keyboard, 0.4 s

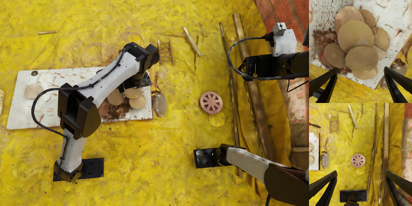R 334 405 244, -2 89 46, 100 -2 8, 98. L -88 637 277, -24 97 1, 91 22 36, 97. Camera 719, 2 95 30, 100 -2 0

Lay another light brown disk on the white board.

L> a3 f18
